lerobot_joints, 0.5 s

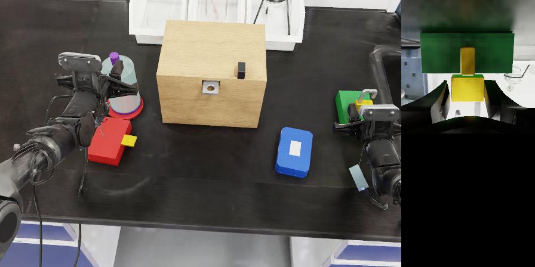R joints -9 141 -84 -19 -39 13, 631 -367 64, 98 4 -20, -4 100 0, 39. L joints -8 122 -82 -9 -23 7, 616 229 188, 97 -8 -21, 8 100 0, 36. Camera 17 -17 816, 56 4 -82, 7 -100 0
{"right_j1.pos": -9.4, "right_j2.pos": 141.0, "right_j3.pos": -84.4, "right_j4.pos": -18.9, "right_j5.pos": -39.4, "right_j6.pos": 13.0, "right_grip.pos": 44, "left_j1.pos": -8.5, "left_j2.pos": 122.2, "left_j3.pos": -82.3, "left_j4.pos": -9.2, "left_j5.pos": -23.1, "left_j6.pos": 6.9, "left_grip.pos": 41}

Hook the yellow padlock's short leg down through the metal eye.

{"right_j1.pos": 0.1, "right_j2.pos": 135.5, "right_j3.pos": -75.8, "right_j4.pos": -6.1, "right_j5.pos": -44.2, "right_j6.pos": 6.8, "right_grip.pos": 0, "left_j1.pos": -8.5, "left_j2.pos": 122.2, "left_j3.pos": -82.3, "left_j4.pos": -9.2, "left_j5.pos": -23.1, "left_j6.pos": 6.9, "left_grip.pos": 40}
